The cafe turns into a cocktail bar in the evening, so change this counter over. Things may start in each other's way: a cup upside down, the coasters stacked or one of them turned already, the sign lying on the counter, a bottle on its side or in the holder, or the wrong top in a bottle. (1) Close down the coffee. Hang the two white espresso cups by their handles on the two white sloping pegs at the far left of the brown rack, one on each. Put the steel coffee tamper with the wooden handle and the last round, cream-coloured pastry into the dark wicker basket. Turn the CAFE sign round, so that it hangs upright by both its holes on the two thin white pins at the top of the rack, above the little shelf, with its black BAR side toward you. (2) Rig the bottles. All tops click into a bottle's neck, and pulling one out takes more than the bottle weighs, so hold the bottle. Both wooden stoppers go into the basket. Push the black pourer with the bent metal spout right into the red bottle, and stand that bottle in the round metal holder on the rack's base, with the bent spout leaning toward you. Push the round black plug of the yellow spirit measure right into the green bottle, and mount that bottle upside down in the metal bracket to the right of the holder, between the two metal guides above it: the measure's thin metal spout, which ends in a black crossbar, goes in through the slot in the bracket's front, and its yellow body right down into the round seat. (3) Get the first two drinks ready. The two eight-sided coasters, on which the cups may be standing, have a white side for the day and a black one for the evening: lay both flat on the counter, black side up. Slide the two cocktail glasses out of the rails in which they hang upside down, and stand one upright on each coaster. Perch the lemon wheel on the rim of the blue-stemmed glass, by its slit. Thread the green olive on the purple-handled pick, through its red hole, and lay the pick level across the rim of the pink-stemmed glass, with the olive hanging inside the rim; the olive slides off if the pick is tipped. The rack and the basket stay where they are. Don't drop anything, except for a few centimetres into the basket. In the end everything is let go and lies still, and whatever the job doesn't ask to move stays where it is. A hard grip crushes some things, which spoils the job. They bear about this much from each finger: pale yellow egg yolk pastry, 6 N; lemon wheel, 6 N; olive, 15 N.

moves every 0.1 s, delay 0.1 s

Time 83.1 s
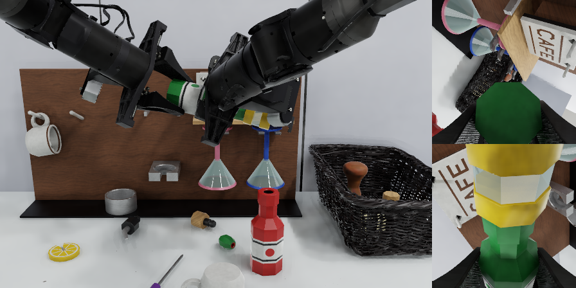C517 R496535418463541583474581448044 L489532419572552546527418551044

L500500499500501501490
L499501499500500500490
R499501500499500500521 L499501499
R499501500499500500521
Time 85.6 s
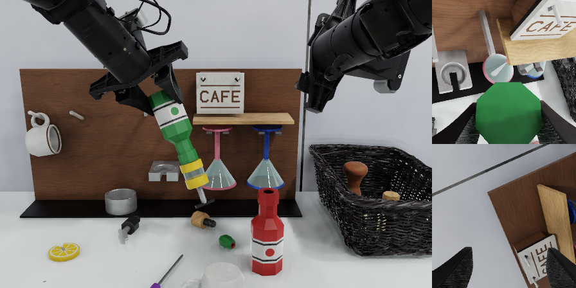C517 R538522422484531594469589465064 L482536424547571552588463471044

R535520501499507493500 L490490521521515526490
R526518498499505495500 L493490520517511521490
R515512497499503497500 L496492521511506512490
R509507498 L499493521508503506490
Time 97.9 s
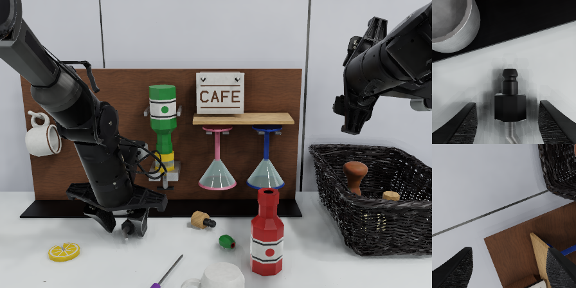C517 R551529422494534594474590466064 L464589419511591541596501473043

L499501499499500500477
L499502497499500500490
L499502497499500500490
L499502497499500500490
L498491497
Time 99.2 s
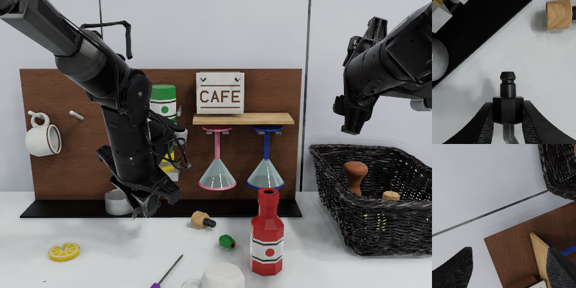C517 R551529422494534594474590466064 L473577414503592539573525436023

L525469490508539530490
L525469491509538531490
L525468491509538531490
L525468491510537532490
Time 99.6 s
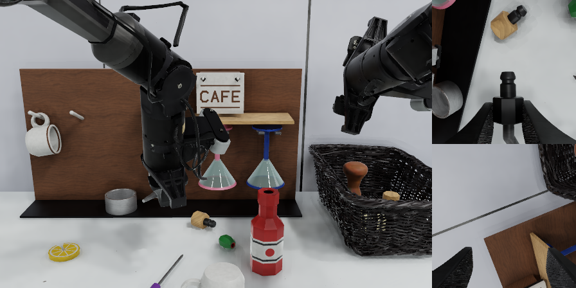C517 R551529422494534594474590466064 L482569409493589546525546415023

L526467492511536532490
L527467492512535533490
L528466492512534533490
L528467491512533533490
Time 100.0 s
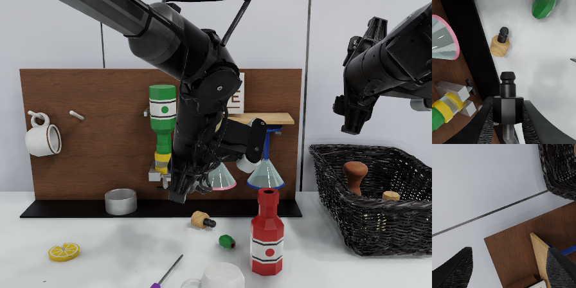C517 R551529422494534594474590466064 L491562406486580559470553421023

L529467490512532533490
L530469489513530533490
L530471488513529533490
L531476487513527532490
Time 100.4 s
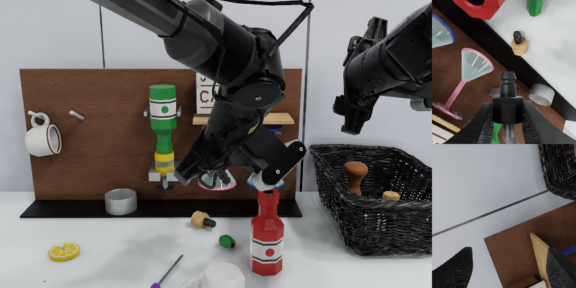C517 R551529422494534594474590466064 L502554402484566573427542446023

L531481485513526532490
L529487484512523531490
L528492483511521529490
L522496486510516524490
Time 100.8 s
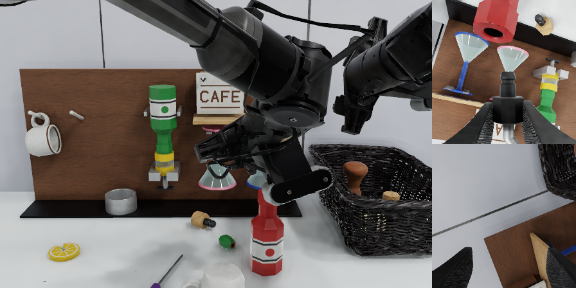C517 R551529422494534594474590466064 L513548398488552585405519476023

L517499489508513519490
L508504494506508512490
L503508497503504507490
L500506499502501504490
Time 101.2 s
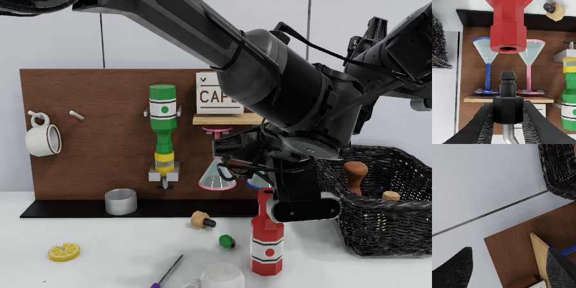C517 R551529422494534594474590466064 L518548394492544589400502490024

L500503499502500503490
hold
hold
L499498500
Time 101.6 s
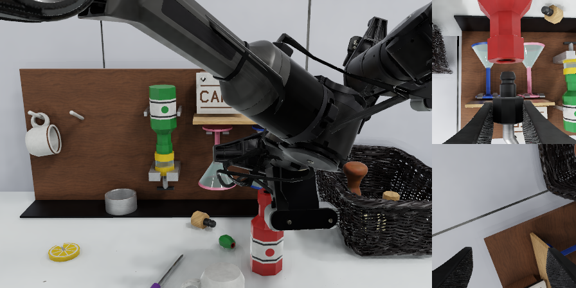C517 R551529422494534594474590466064 L518550394492544589400500491024

L499498500
hold
hold
hold
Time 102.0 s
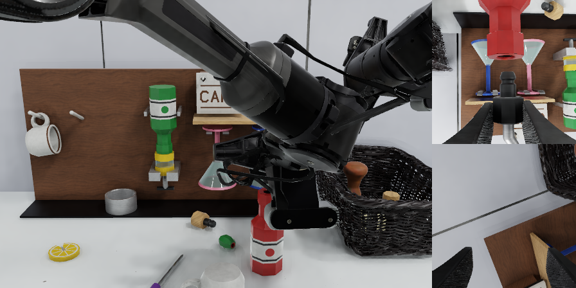C517 R551529422494534594474590466064 L518549394492542590400499491024

hold
hold
hold
L501500499
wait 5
L500504500499500500490
L501508500499500501490
L501510500499500502490
L501511501
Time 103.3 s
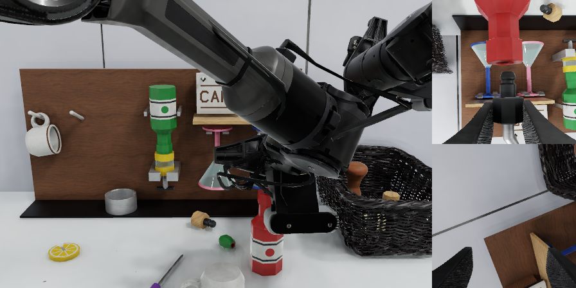C517 R551529422494534594474590466064 L518551394491543590400498491024

L501506501
L501503501
L501503500
L501503500
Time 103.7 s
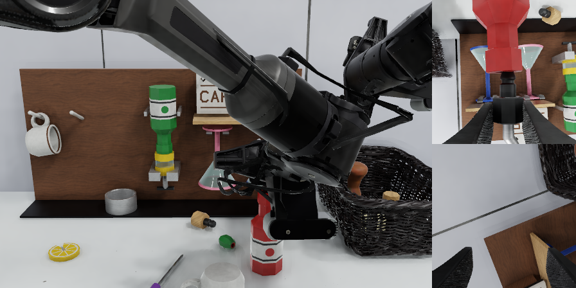C517 R551529422494534594474590466064 L518552394490542590400497491024

L501503500
L501503500
L501503500
L501503500
L501502500
L501502500
L500502500
L500502500
L500502500
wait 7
L500504500
L500507500
L499510500
L499512500500500499490
L499512499
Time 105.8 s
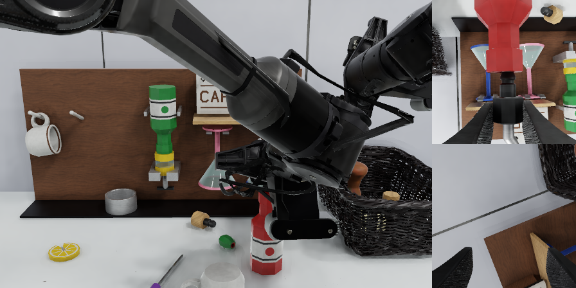C517 R551529422494534594474590466064 L519552394491541591400498491024

L498515499
L498517498
L497506500501499499490
L497502500
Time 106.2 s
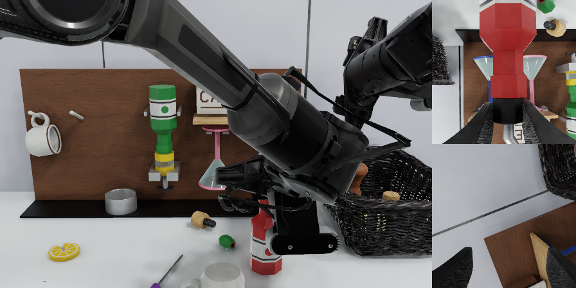C517 R551529422494534594474590466064 L519557394492543590400499492023

L497501500
L497501500
L497501500
L497501500
L497501500
L497501500
L498501500
L498501500
L498501500
L498501499500499501524
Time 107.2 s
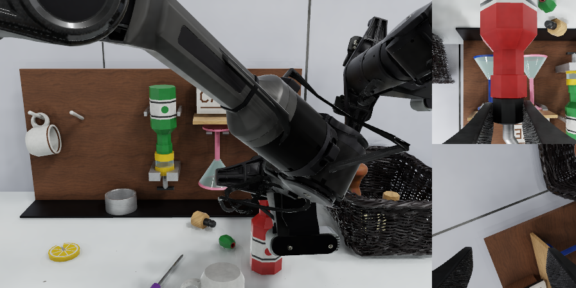C517 R551529422494534594474590466064 L519557394492542590400500492024

L498501500500499501524
L498498500500499500515
L498499500
L498499500
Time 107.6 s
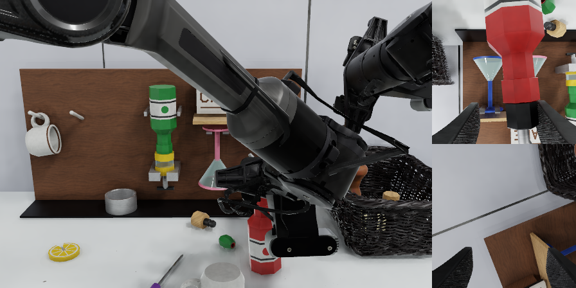C517 R551529422494534594474590466064 L519558394492543590400499492046

L498499500
L498499500
L499487501500500500500
L500475501
L500464501
L502451502503501499500
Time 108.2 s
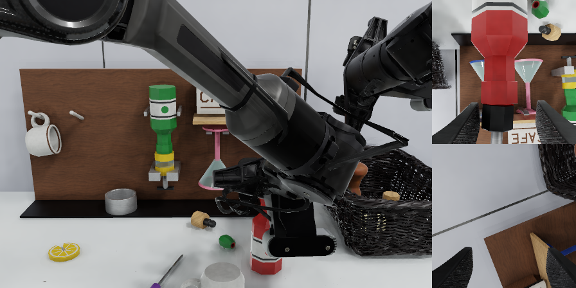C517 R551529422494534594474590466064 L518558394490545589400497491046

L502445508504501494522
L500446512504501490522
L498454519503501484510
L498462523503502479500
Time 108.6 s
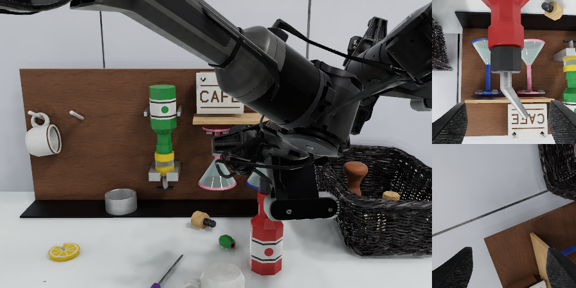C517 R551529422494534594474590466064 L518546395493545589400502491067

L497470524501502475500
L496477523500502473500
L494483520498502473500
L493487518496502472500
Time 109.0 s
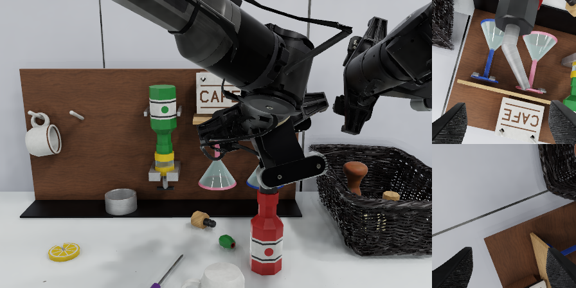C517 R551529422494534594474590466064 L515542403504548588404527489068

L492492515494502471500
L492495512492501469500
L492501508489500468500
L493505505487499467500
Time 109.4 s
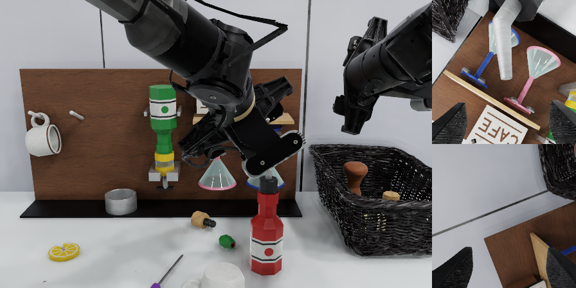C517 R551529422494534594474590466064 L510545408518554582418554482068

L494508502484498466500
L496510500482497466500
L498511497480496466500
L499511495478495466500
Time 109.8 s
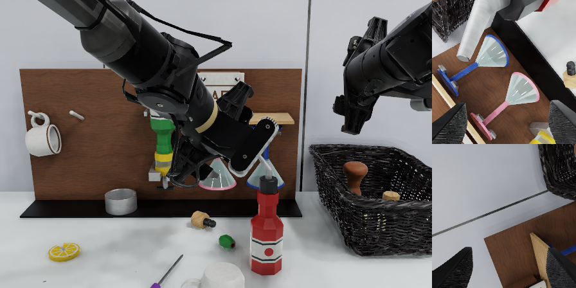C517 R551529422494534594474590466064 L505553409533561572443573464068

L501512493475494466500
L503514492474494466500
L505516490471494468500
L506516488470496469500
